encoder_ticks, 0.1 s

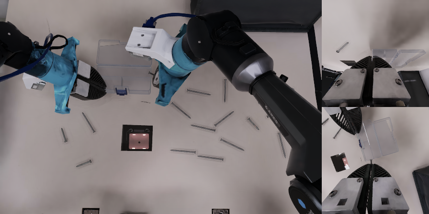R joints 28 112 -88 17 56 -51, 364 -17 72, 10 34 -93, 95 -30 -1, 2. L joints -6 112 -73 -38 60 -72, 349 123 27, -3 -52 -85, 100 -4 -2, 2. Camera 119 -29 692, 27 1 -96, 0 -100 -1
2362,3320,1047,2246,2690,1467,2,1984,3328,1223,1620,2729,1232,2

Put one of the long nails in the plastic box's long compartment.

2371,3351,980,2272,2698,1404,0,1984,3328,1223,1620,2729,1232,0
